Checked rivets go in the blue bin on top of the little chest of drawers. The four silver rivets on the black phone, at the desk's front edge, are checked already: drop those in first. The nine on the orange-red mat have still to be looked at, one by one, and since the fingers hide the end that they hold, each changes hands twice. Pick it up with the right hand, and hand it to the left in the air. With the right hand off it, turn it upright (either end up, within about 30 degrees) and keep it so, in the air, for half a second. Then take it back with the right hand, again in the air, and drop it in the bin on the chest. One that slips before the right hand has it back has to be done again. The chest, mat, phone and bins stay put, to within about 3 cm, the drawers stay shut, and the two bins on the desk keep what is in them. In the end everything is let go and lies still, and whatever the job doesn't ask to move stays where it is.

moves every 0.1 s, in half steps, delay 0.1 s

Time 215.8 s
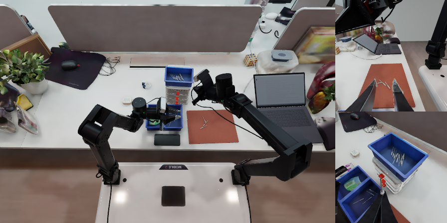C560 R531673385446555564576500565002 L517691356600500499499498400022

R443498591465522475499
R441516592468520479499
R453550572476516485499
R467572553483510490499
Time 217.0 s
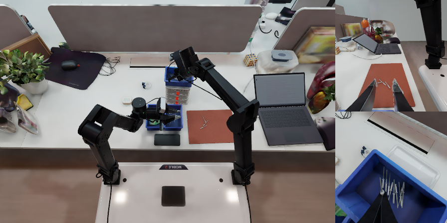C560 R513682411465577554584500554003 L517691356600501499499498400022

R508484492500502500508
R512468483
R537458446485518506500
R558454415472534513500
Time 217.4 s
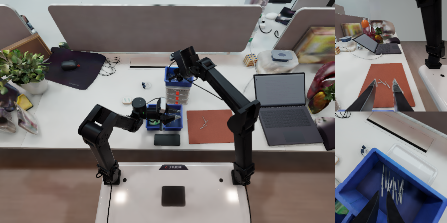C560 R515680409466578554586501552013 L517691356600501499499498400022

R572484393458550516500
R573520391449560518500
R570548395446570515500
R565554401446574515500
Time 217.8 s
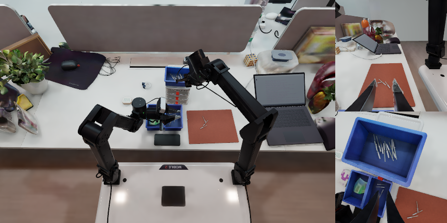C560 R527678390474587543596519520013 L517691356600501499499498400022

R563562407449580510500
R557568411452582507500
R555580419455582502500
R552584424459584499500
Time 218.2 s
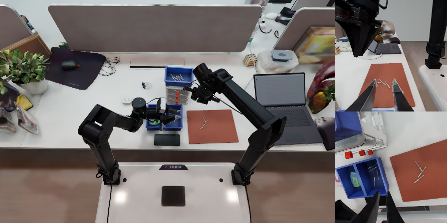C560 R537691372486596524591522465013 L517691356600501499499498400022

R546596432462582496500
R541602439466580494500
R531600456473568492500
R521598468479556490500
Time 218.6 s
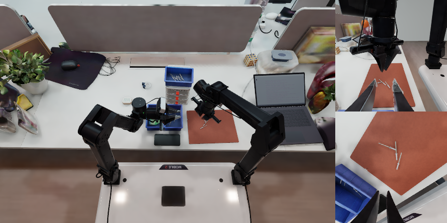C560 R546710359497600505563506423013 L517691356600501499499498400022

R512572483488532494500
R508548492496514499500
R503520497
R503508495
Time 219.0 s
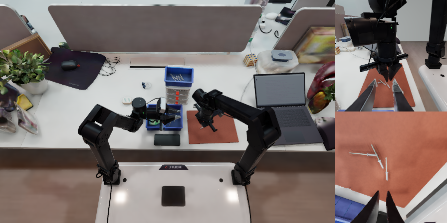C560 R548722357500600500548500412013 L517691356600501499499498400022

R504502493
R506502490
R506502490
R504502493
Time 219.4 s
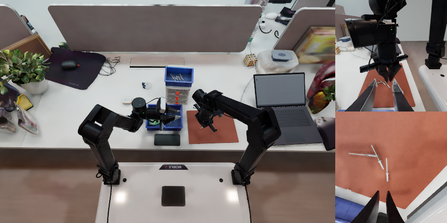C560 R548723357500600500547500412013 L517691356600501499499498400022

R503500495
R501500496
hold
hold
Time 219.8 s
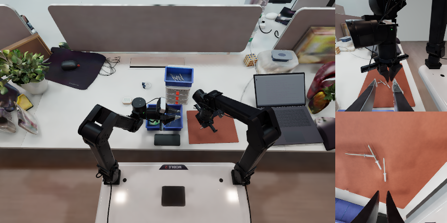C560 R548723356501600499547499412013 L517691356600501499499498400022

hold
R502512500500498498500
R500522502500494498500
R501532504502494500500
R499536506504494501500
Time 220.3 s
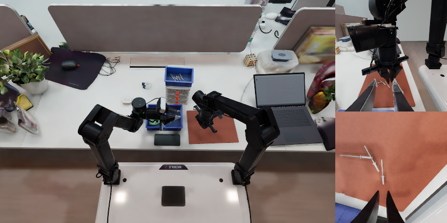C560 R548726355501600497548497412013 L517691356600501499499498400022

R499534506
R499530506
R499520506
R499514506
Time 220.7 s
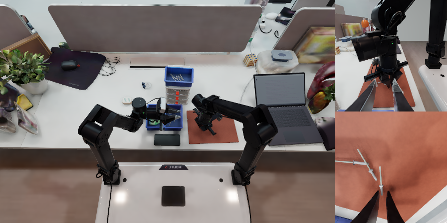C560 R548732355501600498549498413013 L517691356600501499499498400022

R499508506502498500487
R501504504502498500487
hold
R504502499
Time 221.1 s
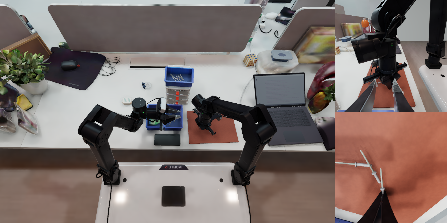C560 R548733356500600499549500413002 L517691356600501499499498400022

R503486497
R505468497
R503438497502478516499
R501418496506458534499
R502416491511444547499 L516500500476500502500
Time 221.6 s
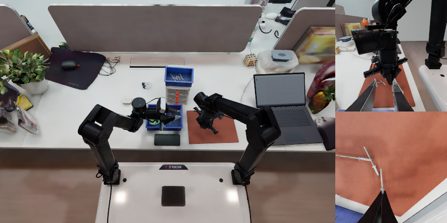C560 R549726355494600499556502417002 L517691356600501499499498400022

R500424484514434552499 L533500499453500501500
R500428482521432555499 L556498501414498501500
R496430482527432555499 L573496504387498502500
R498428482535434555499 L579496506373498503500
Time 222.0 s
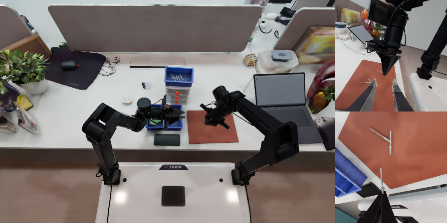C560 R550711353462593500576531443002 L525692356600501498498462407022

R497426480540436556499 L579498506369498504500
R499426480541444552499 L577496505371496503500
R499428478540452548499 L577496503373496503500
R498444482530468534499 L557496505404496502500
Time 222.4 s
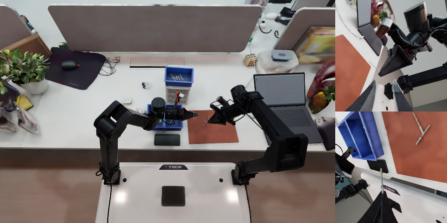C560 R552699350434575500574565480002 L540692356600502498501407463022

R497456488524478523499 L538496505431498502500
R497472495515488513499 L518494506465498500500
R496482499508494508499 L507494503485498499500
R495488503506498507499 L503496503
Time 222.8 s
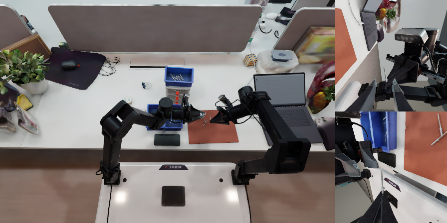C560 R552693347426567499567574496002 L546693356600503498503400501022

R495490503503498505499 L502496501
R493490504503498505499 L502494501
R495490503503498505499 L502494501
R497494503 L502494501
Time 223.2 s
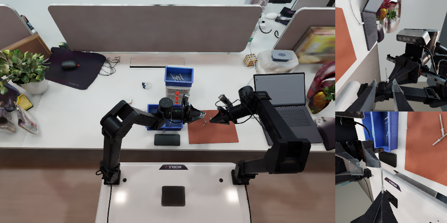C560 R552693347425566499566575497002 L547693356600503499503400502022

R497496503 L502494501
L500496500
hold
hold
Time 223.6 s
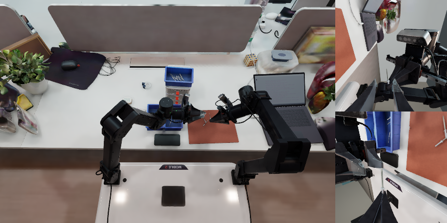C560 R552692348424565500565576498002 L547692357600502499502400502022

hold
L510498500
L522498499
L534500498
L538506497
L529508500
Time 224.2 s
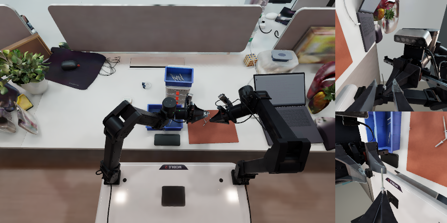C560 R552692348424565500565576498002 L551691356600501499501400501022

L519508502
L509506502499498502478
L504506501498500500478
L502506501498500500492
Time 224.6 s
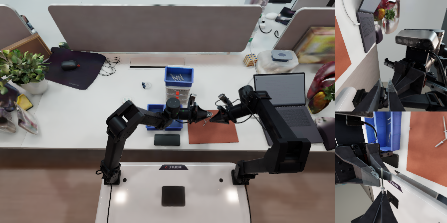C560 R552692348424565500565576498002 L555692356600502500502400502005

hold
R501502498500502500521
R501502498500502500521
R512500499513496505513
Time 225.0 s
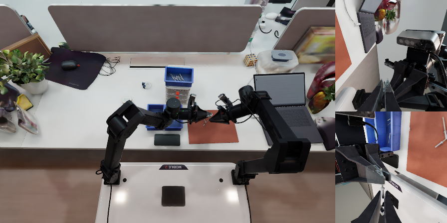C560 R552692348424565500565576498014 L555692356600502500502400503001

R521498501528492508500
R525498502558488513500 L500500498525502500500
R524500505582484516500 L500500498547502499500
R519502510597484510500 L500500500580500500500
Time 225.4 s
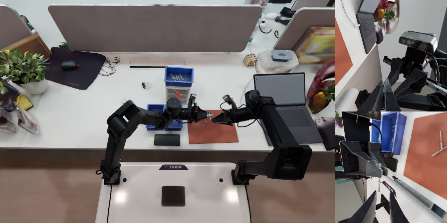C560 R556693348419556515558578524021 L555692356600502499502401489001

R515506513601488503500 L500500500605500500500
R508508517601492495500 L498502500619498499500
R505510519600498489500 L498500500623500498500
R501510520598502481500 L498498500625500498500
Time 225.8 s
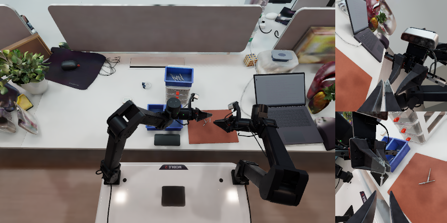C560 R558696348418542538556553564021 L555692356600502499501424435001

R497508521593508476500 L498498500625500498500
R499504523569510480500 L498496500602500499500
R503498522548510485500 L498496500580500498500
R504496516525508492500 L498498500545500500500
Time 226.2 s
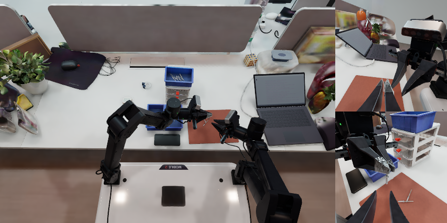C560 R557699351424526559562506578021 L555693356600502499499490401001

R504496509511506495500 L500498500518500500500
R504496507504504499500
R503498505
R503498505
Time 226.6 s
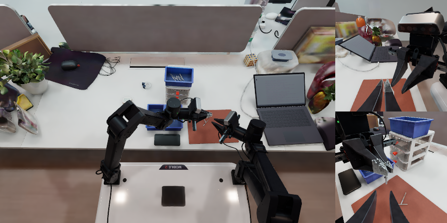C560 R557698351424525561563502578021 L555693356600502499499498400001

R503498505
R503500505
hold
hold
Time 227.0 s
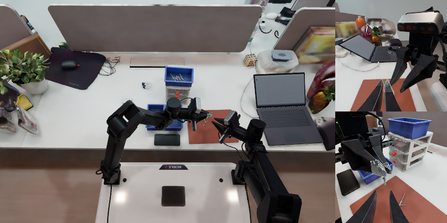C560 R557698352425524562564501577021 L555693356600502499499498400001

hold
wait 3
R493502506
R484504512
R476506522
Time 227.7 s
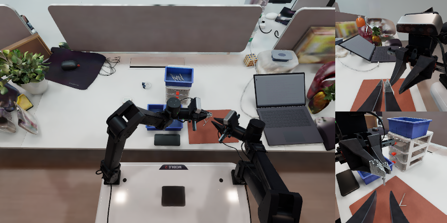C560 R556699353425525561564501577021 L555692356600502499499498400001

R471506527
R479502523
R487498515
R494496510504502499479
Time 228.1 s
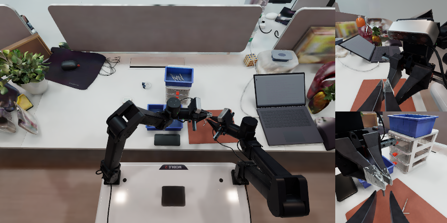C560 R552701356425525561564502577021 L555692356600502499499498400001

R497496505502502500479
R500498502502500500492
hold
L500500498500500500522
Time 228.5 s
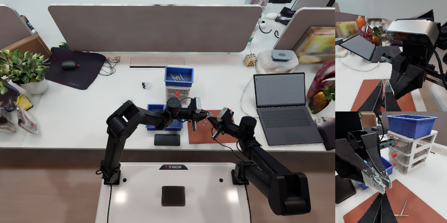C560 R551701357425525562564501577002 L555692356600502499499498400001

L498500499500500500522
L463500500500500500513
L428502500
R494484508498502499499 L388500505
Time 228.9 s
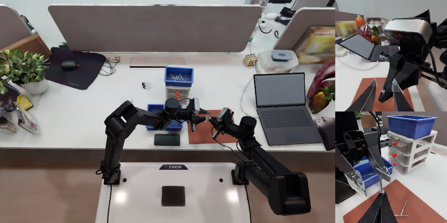C560 R551701357425525562564501577002 L551693355600503498498497400021

R488472517497502497499 L366498505
R477448542489510488499 L369498502
R469434561481516482499 L383498499
R464430574474522477499 L421502496
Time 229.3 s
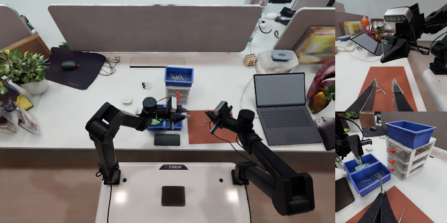C560 R547691363428529563565499576002 L526692357600502500500497400021

R460442577469526474499 L450502495
R459450581467528473499 L477504497
R458452584465528473499 L491504498
R457462588465526473499 L498504500
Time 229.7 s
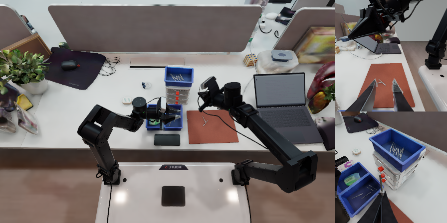C560 R537676380443550565575499566002 L518691356600501499499498400021

R455470589465526475499 L498504500
R453496591466524477499 L498504500
R451516591466524479499 L498504499
R461550573476518483499
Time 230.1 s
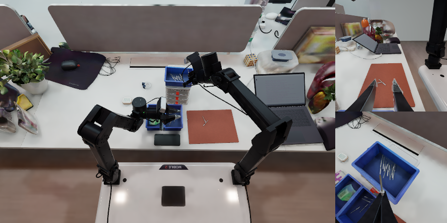C560 R524670403462571559584500554002 L517691356600501498498498400021

R473570551483512490499
R488556529490506494499
R496534517
R500508508
